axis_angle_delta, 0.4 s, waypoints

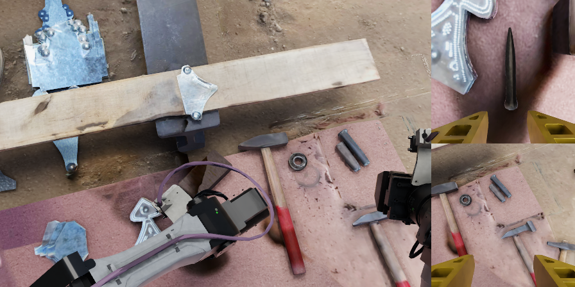R 275 -276 299, 49 -1 -87, 0 -100 1, 47. L 205 45 59, 14 20 -97, 78 -62 -2, 31. Camera 63 -9 1063, 31 3 -95, 11 -99 0

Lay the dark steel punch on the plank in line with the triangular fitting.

right position: 0.0 0.0 0.0; rotation: -0.59 -0.43 0.68 0.1; gripper: 4.8
left position: 0.8 0.4 -5.1; rotation: -0.81 -0.58 -0.08 0.3; gripper: 3.0
